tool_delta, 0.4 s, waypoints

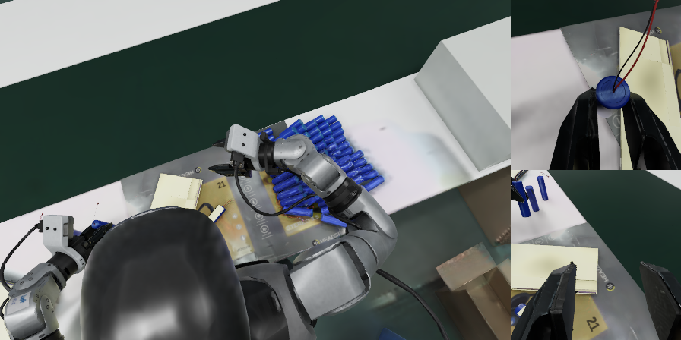R -90 605 267, -92 36 13, 12 -5 99, 45. L -328 677 141, 28 59 76, 94 -31 -11, 18. Camera 764, -2 93 37, 100 2 0

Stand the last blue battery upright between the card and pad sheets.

R497508481495498504501 L482477493518496514482
